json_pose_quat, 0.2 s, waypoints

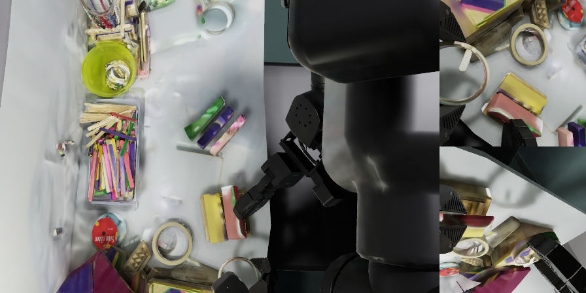R 120 143 68, 55 61 -57, 64 13 76, 16. L 125 285 107, 24 -24 -94, -71 -70 0, 86. Camera 171 161 1131, 1 -15 -99, -100 -5 0
{"right": {"position": [0.120, 0.143, 0.068], "rotation": [0.076, 0.474, 0.747, 0.460], "gripper": 0.016}, "left": {"position": [0.125, 0.285, 0.107], "rotation": [0.066, 0.909, -0.379, 0.158], "gripper": 0.086}}

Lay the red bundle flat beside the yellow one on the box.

{"right": {"position": [0.122, 0.145, 0.063], "rotation": [0.075, 0.474, 0.747, 0.461], "gripper": 0.004}, "left": {"gripper": 0.072}}
